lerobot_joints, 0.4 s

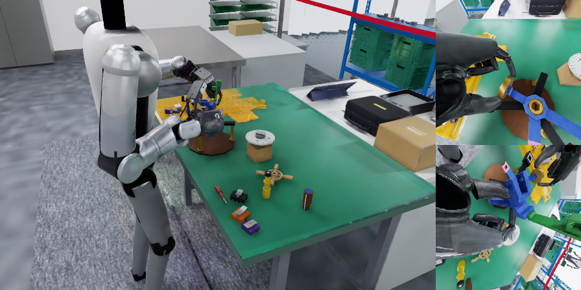R joints 8 -2 27 -106 21 -11 14, 344 -75 201, 40 85 -34, 91 -42 2, 16, tips 63 135 59, 40 128 141, 26 99 68, 2 107 71, -20 113 68. L joints -31 13 -31 -82 -17 -39 22, 424 97 153, -19 -53 -83, -91 40 -5, 47, tips 55 -120 98, 4 -143 152, -8 -97 68, -29 -99 69, -49 -97 67. Camera -161 -1176 768, 38 77 -51, 90 -44 0
{"right_j1.pos": 8.4, "right_j2.pos": -2.2, "right_j3.pos": 27.4, "right_j4.pos": -106.3, "right_j5.pos": 21.4, "right_j6.pos": -11.0, "right_j7.pos": 13.6, "right_grip.pos": 15, "right_thumb_x.pos": 63.4, "right_thumb_y.pos": 134.8, "right_thumb_z.pos": 59.2, "right_index_x.pos": 39.8, "right_index_y.pos": 128.2, "right_index_z.pos": 140.6, "right_middle_x.pos": 25.9, "right_middle_y.pos": 99.4, "right_middle_z.pos": 68.4, "right_ring_x.pos": 1.6, "right_ring_y.pos": 106.8, "right_ring_z.pos": 71.5, "right_little_x.pos": -20.5, "right_little_y.pos": 113.1, "right_little_z.pos": 67.7, "left_j1.pos": -31.4, "left_j2.pos": 13.3, "left_j3.pos": -31.1, "left_j4.pos": -82.4, "left_j5.pos": -16.6, "left_j6.pos": -38.8, "left_j7.pos": 21.6, "left_grip.pos": 49, "left_thumb_x.pos": 54.9, "left_thumb_y.pos": -119.7, "left_thumb_z.pos": 98.3, "left_index_x.pos": 4.2, "left_index_y.pos": -142.8, "left_index_z.pos": 151.5, "left_middle_x.pos": -8.4, "left_middle_y.pos": -96.6, "left_middle_z.pos": 67.7, "left_ring_x.pos": -29.4, "left_ring_y.pos": -99.3, "left_ring_z.pos": 69.3, "left_little_x.pos": -49.2, "left_little_y.pos": -97.4, "left_little_z.pos": 67.3}

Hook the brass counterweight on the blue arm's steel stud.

{"right_j1.pos": 8.4, "right_j2.pos": -2.2, "right_j3.pos": 27.4, "right_j4.pos": -106.3, "right_j5.pos": 21.4, "right_j6.pos": -11.0, "right_j7.pos": 13.6, "right_grip.pos": 0, "right_thumb_x.pos": 63.8, "right_thumb_y.pos": 134.7, "right_thumb_z.pos": 59.5, "right_index_x.pos": 39.8, "right_index_y.pos": 128.1, "right_index_z.pos": 140.5, "right_middle_x.pos": 25.9, "right_middle_y.pos": 99.4, "right_middle_z.pos": 68.5, "right_ring_x.pos": 1.6, "right_ring_y.pos": 106.9, "right_ring_z.pos": 71.4, "right_little_x.pos": -20.5, "right_little_y.pos": 113.1, "right_little_z.pos": 67.7, "left_j1.pos": -31.9, "left_j2.pos": 13.2, "left_j3.pos": -31.0, "left_j4.pos": -82.1, "left_j5.pos": -15.6, "left_j6.pos": -40.5, "left_j7.pos": 22.9, "left_grip.pos": 0, "left_thumb_x.pos": 54.9, "left_thumb_y.pos": -119.7, "left_thumb_z.pos": 98.4, "left_index_x.pos": 4.3, "left_index_y.pos": -142.3, "left_index_z.pos": 151.4, "left_middle_x.pos": -8.4, "left_middle_y.pos": -96.6, "left_middle_z.pos": 67.7, "left_ring_x.pos": -29.4, "left_ring_y.pos": -99.3, "left_ring_z.pos": 69.3, "left_little_x.pos": -49.2, "left_little_y.pos": -97.4, "left_little_z.pos": 67.3}
